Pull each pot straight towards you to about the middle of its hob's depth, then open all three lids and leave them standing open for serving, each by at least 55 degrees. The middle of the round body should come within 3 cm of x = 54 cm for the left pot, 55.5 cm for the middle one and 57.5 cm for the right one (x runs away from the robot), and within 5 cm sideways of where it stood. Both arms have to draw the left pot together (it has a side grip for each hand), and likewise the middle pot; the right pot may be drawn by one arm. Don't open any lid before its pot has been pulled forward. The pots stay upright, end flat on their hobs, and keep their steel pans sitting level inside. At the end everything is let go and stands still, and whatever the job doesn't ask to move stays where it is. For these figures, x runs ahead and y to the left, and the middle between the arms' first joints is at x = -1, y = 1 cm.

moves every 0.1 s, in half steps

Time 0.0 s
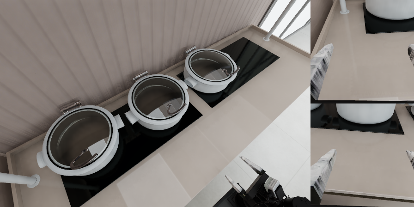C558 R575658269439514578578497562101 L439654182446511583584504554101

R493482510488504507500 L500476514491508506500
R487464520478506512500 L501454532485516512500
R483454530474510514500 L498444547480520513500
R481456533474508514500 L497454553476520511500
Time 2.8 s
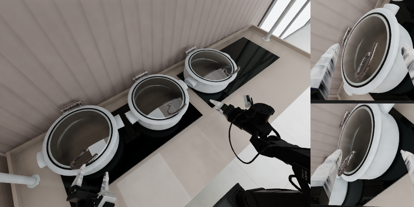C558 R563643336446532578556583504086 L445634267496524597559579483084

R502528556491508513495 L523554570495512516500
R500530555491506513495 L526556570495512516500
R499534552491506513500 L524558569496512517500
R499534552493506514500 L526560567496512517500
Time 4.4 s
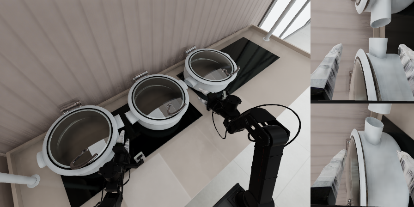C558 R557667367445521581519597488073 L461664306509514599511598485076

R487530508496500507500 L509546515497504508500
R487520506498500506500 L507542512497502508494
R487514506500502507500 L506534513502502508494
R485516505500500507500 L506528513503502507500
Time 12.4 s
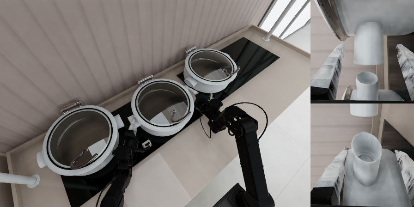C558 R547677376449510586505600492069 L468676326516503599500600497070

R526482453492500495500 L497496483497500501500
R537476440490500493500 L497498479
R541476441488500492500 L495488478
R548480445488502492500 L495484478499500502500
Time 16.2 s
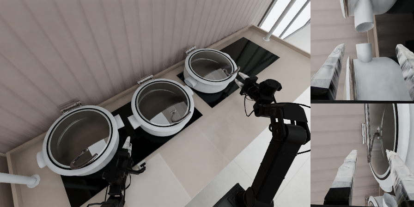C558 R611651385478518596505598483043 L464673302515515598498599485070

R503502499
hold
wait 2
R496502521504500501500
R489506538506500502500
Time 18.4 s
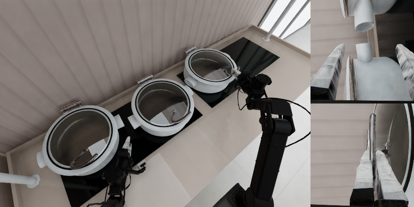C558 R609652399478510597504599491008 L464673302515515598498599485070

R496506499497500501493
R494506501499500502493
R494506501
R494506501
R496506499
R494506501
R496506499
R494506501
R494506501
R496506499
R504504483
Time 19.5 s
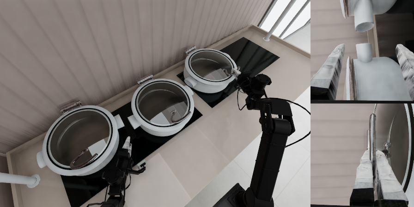C558 R609652399479509597504600491008 L464673302515515598498599485070

R510504466
R521506454
R528508449
R539506451
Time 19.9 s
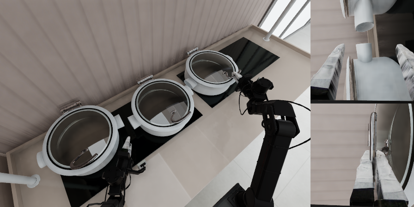C558 R609652392476509597504600492008 L464673302515515598498599485070

R543506456496504499493
R543506464496506499493
R537506476496506499493
R535506480496506499493
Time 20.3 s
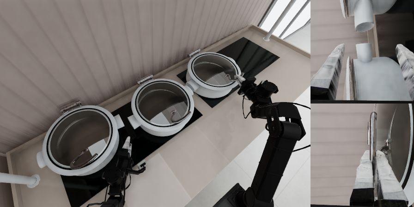C558 R610652387475509596504600491008 L464673302515515598498599485070

R533506479496506499493
R537506476497506501493
R537506476498506499493
R537506476497506498493
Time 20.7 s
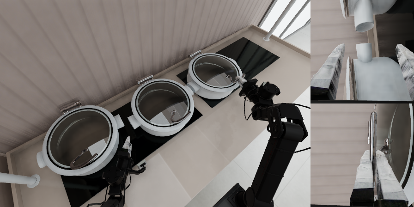C558 R611652385475509596504600491008 L464673302515515598498599485070

R536506478496506499493
R535506482496506499493
R532506488497506501493
R530506491498506499493
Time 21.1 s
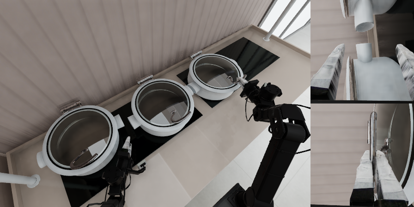C558 R612652383475510596504600491008 L464673302515515598498599485070

R530506491498506499493
R529506493498506499493
R529506493496506499493
R529506493496506499493
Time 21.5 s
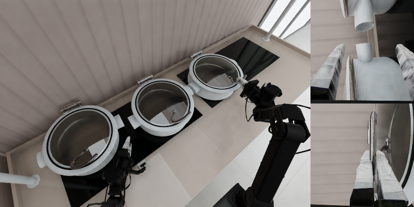C558 R612652383475510596504600491008 L464673302515515598498599485070

R529506493498506499493
R529506493498506499493
R530506494497506501493
R530506494496506499528
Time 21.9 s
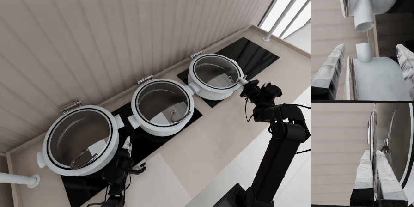C558 R613653383475510596503599490011 L464673302515515598498599485070

R529506493496506499528
R525502495499506497520
R506490499
R497490501
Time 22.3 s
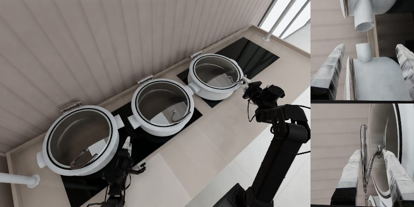C558 R617654382478512597502599488034 L464673302515515598498599485070

R497494501
R499494502
R503492471497500498508 L492498483497498501500
R505490441492500497508 L483496467494494501500
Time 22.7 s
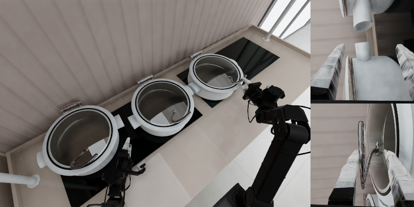C558 R616655379478515596503599486039 L463674300515517597498599483070

R510488426489500498505 L476492460494492501500
R490490431492498497506 L476486460494492501500
R467500438492498497505 L477486459494490501500
R450504441493494500500 L477486459496490499500
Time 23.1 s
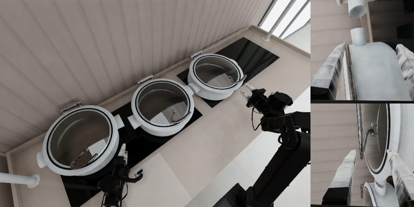C558 R614654366477521595505598480046 L459674292509522597498598478070

R442502446493494500505 L477486459496492499500
R441502447496494499505 L477486459496492499500
R437502450497492498500 L474486459496492499500
R439506451496494499500 L477486459496492499500
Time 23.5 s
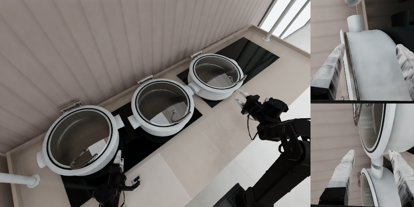C558 R602655356473524593507597477050 L455673284504526596499597474070

R438504452496494499500 L474486459496490499500
R437504454496492499500 L477486459496490499500
R437502454497492498507 L474488459496490499500
R435504453497492498507 L473488461496492499500
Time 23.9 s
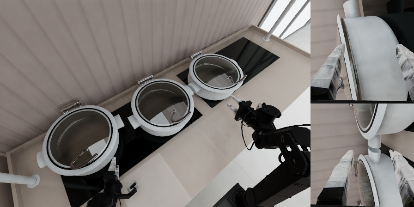C558 R590656348469527591509596475055 L450672277498530595501595470070

R435504453496492499500 L471490460496492499500
R434504455496492499500 L469490460496492499500
R434504455498492499500 L467492462496492499500
R434506455497492501500 L466492464496492499500
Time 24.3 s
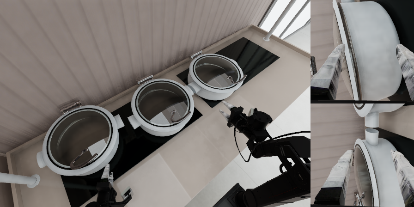C558 R578657339466529589511596473056 L445671270494533594502594467070

R434506455496494499506 L465494465496492499500
R434504455497492501506 L464494467496494499500
R432504453497490501500 L461496468498494499500
R435508453496492499500 L459496468498494499500
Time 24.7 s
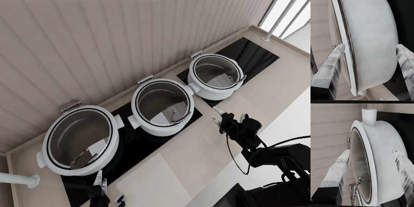C558 R566658331463531587513595472062 L438671264491535593504594465070

R432504453497492501500 L458498470497494501500
R434504455497492501500 L456496472497494501500
R434506455497492501505 L456500472497494501500
R431506455497492501505 L455500473
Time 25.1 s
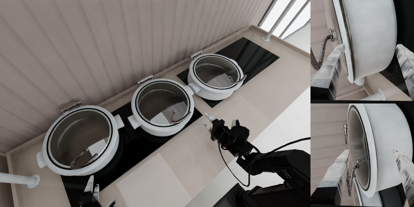C558 R553659323460532586514595471065 L431670259489537592505593464070

R431508455497492501500 L454502475
R433508456497492501500 L452502478500494500500
R433508456498492499500 L449502479500494500500
R432508458497492498500 L451502480
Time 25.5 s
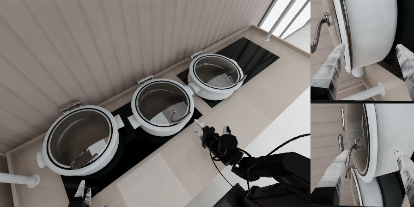C558 R541659315457533584516594471066 L423670255488536592505593464070

R429510458497492501500 L449504479
R428506460499494502500 L448504480497494501500
R429510458497494501500 L450506482497494501500
R428508460499492502500 L450504484
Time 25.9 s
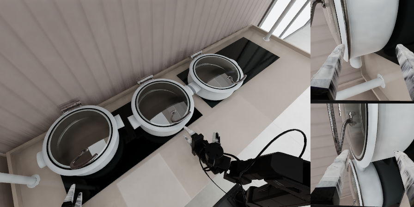C558 R528661307454534582516594470066 L415670252486536592505593464070

R430510461500494500500 L448504485
R431510462498496499500 L448506485500496500500
R428508460500494500500 L447508487
R429508463 L448508488501496498500
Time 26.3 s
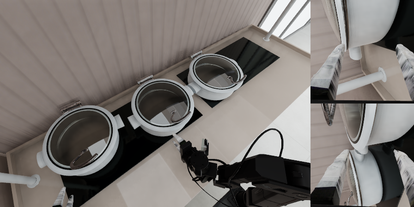C558 R515662300453534581518594471066 L406670249486535592505594465070

R429512463499496502500 L447508489
R429512466 L448510492502498501500
R428512467502496501500 L447510494
R427512469 L447512497503498499500
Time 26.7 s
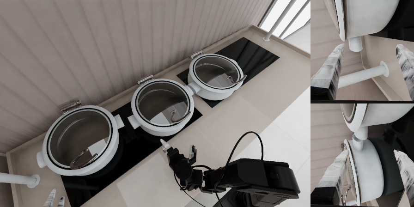C558 R502664294451533581517594472066 L397671248486533593504594467070

R425514475503498502500 L447512501504500498500
R423514483 L447512504506500499500
R425518487502500504500 L449512505504500501500
R426518500506502506500 L450514510506502499500
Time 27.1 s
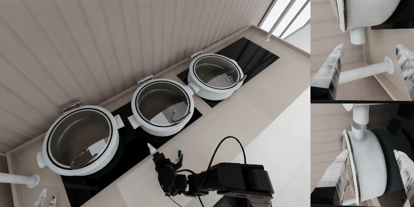C558 R489667291450531581516595473066 L390671249487530595503595470070

R427520510508502505500 L450514515506502499500
R428522515508504505500 L451516516506502499500
R435522527510506507500 L454516515506502499500
R439522539510506507500 L455516518507502500500
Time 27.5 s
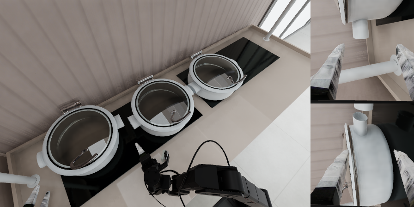C558 R475670293450524583512597479066 L381671252489525596502597475070

R449522545510508507500 L457516518508502498500
R466514533507506504500 L472516510
R472512525504504505500 L476516508501502498500
R473510523507504504500 L477512509503502499500
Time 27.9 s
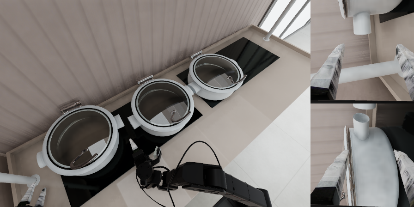C558 R466673300453517586508598485066 L375672255491520598501598480070

R475508524507506504500 L477508509
R480512520503504502500 L482510505502502497500
R482508517503502502500 L487508506
R487506516 L486510503
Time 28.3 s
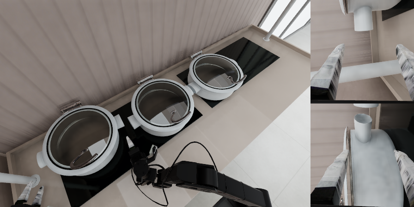C558 R463675303455514588506599487066 L372673257492518598500598482070

R490508512502502501500 L491508503501500498500
R490506512502504501500 L491506503
R488506511503504502500 L491506503
R490506512 L491506503503502499500
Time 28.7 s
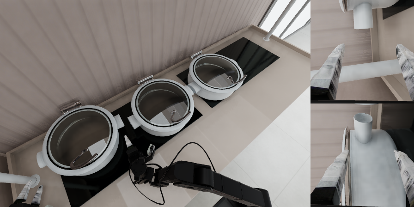C558 R460675305455512589505599489066 L370673257492517598500598482070

R495506508 L493506503
R498502506 L494506501
L497504501
R501502503
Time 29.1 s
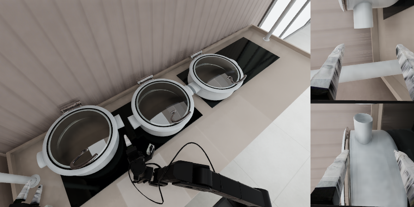C558 R460676306456512589504599489066 L370673257493517598500599483070

R501502503
R501502503
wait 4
R487500523503500502500 L495504526503500499500
R475498548505500503500 L490506551506500499500
R472500565507502504500 L491510568507500500500
R472496561507502504500 L498516568507502500500
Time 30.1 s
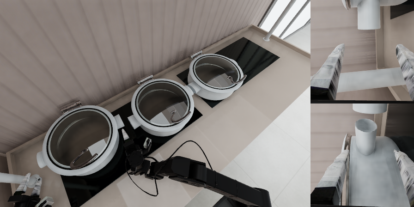C558 R455676315456508590503600493066 L366673266491512599500599488070

R481496536 L503516547
R484496528505500503500 L504518538
R484496528 L499512538503500499500
R484502528503500502500 L502506537
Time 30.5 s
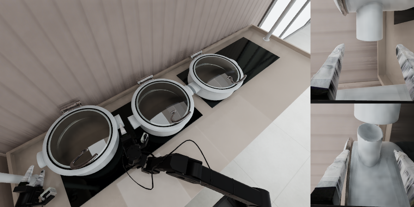C558 R452675320456505590502600496066 L365674272492510599501599490070

R490500527 L505510532503502499500
R493500514 L506508520
R493498510 L505508518
R492498512 L502504518
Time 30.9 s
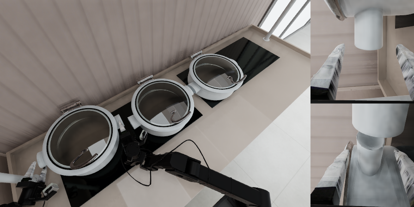C558 R450675324456504590502600497066 L365675276492509599501600491070

R493500514 L504502519
R495500516 L504502519
R493500514502500501500 L504504519
R493500510 L503504517
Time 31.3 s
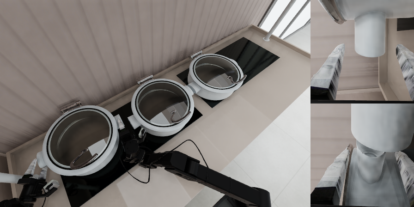C558 R449675327456503590501600497066 L365675279492509599501600491070

R497500505501500503460 L505504510502502501460
R500500500499500502460 L506502506502500501460
R498498499500498500460 L504502505500500500460
R498502499500498500461 L505504503498500499461
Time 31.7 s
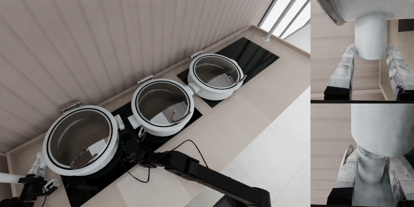C558 R449675327456502590500600498039 L365675280492508599500600492040

R499502497500500500461 L505504503498500499460
R499502497500500500461 L505502503500500500460
R498502499 L505502503
R500502500 L505502503
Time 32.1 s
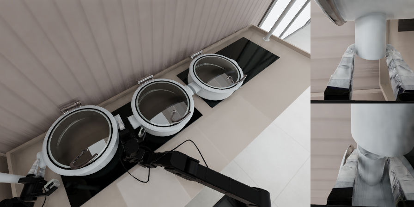C558 R449675327456502590500600498039 L365675280492508599500600492040

L505502503
L505502503
L505502503
L505502503
L505502503
L505502503
R508500484 L512502489
R517502470 L522502474
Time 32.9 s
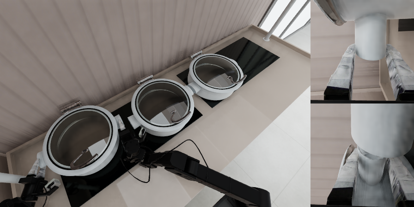C558 R450675326456502590500600498039 L366675279491507599500600493040

R523502460 L527502463
R521500457 L525502459
R520500455 L522502455
R517502452 L521502454
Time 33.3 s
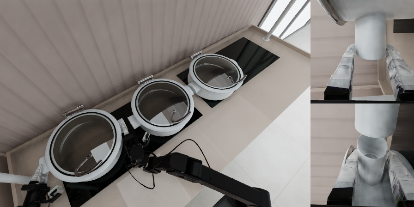C558 R454675321457501590500600498039 L371675274491507599499600493040

R516502453 L518502457
R513502458 L515502462
R509502465 L511502469
R503502473 L505502477
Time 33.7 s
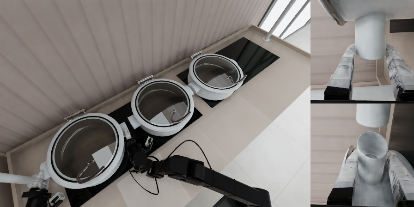C558 R458675316457501590500600498039 L374675268492507599500600493040

R502502475 L505502482
R502502475 L506504480
R503502473 L507504478
R501502472 L507504478
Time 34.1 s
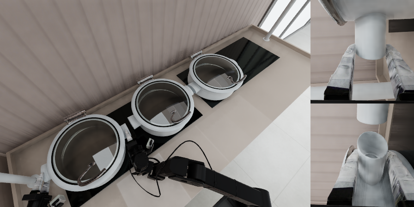C558 R459675313457501590500600498039 L376675265491507599499600493040

R503502471 L507504478
R500502474 L505504482
R497502479 L502504487
R495502485 L499504490
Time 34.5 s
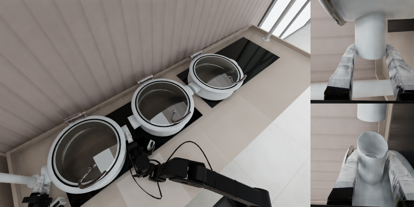C558 R460675312458502591500600498039 L377675264492507599499600493040

R495502485 L498504492
R495502485 L498504492
R496502488 L499504494
R495502490 L499504494
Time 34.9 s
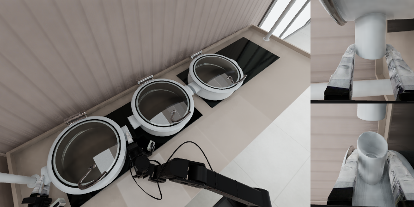C558 R460675311458502591500600498039 L377675263492507599499600493040

R494502491 L498504496
R495502492 L499504497
R495502492 L498502499
R494502494
R494502494498496499532 L498502499498500499531
